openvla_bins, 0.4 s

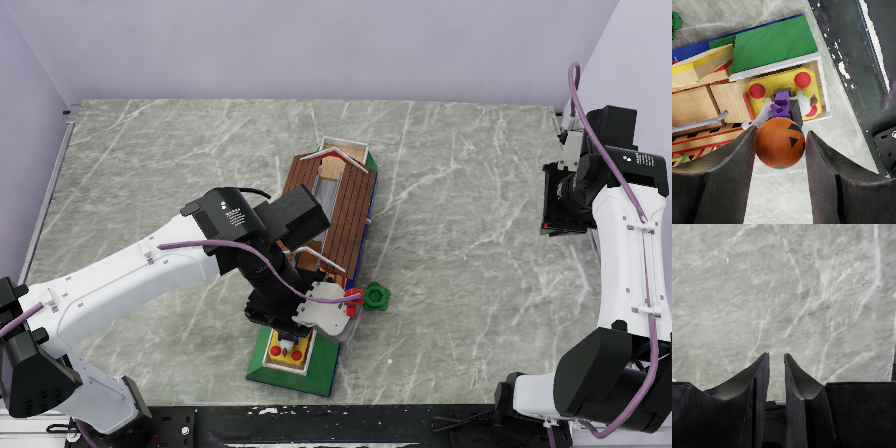R 342 4 898, 2 12 99, 99 13 -4, 11. L -65 140 814, 36 65 66, -46 74 -48, 36. Camera 974, 3 -52 -85

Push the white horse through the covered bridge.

100 111 143 145 95 148 0 127 128 128 126 126 129 148
